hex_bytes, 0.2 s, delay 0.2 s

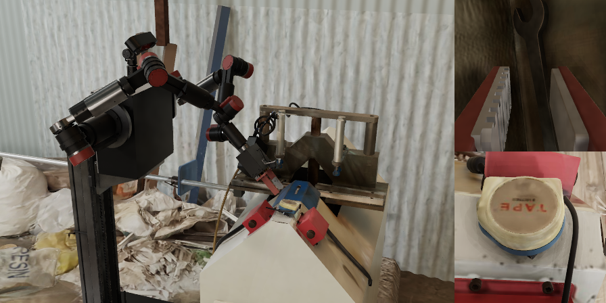R 161 693 1558, 63 70 -33, -29 -19 -94, 70. L 163 805 1981, 54 69 48, -34 70 -63, 18. Camera 836, 0 34 94, 100 0 0

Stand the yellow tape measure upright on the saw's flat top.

7FB7E287F7D67F58090008808D160E83F8497E2C0C
